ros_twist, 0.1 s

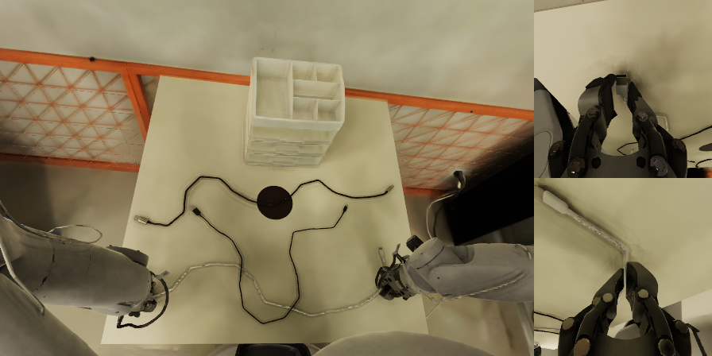R 258 -214 17, 1 0 -100, -72 -70 0, 2. L 211 384 18, 0 0 -100, 99 -11 0, 13. Camera 125 211 863, 44 -11 -89, 2 -99 14

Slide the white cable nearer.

right_twist: {linear: {x: -0.116, y: -0.026, z: 0.002}, angular: {x: 0.04, y: -0.04, z: -0.65}}
right_gripper: {position: 0.000}
left_twist: {linear: {x: -0.058, y: 0.057, z: 0.004}, angular: {x: -0.03, y: 0.02, z: 0.14}}
left_gripper: {position: 0.000}
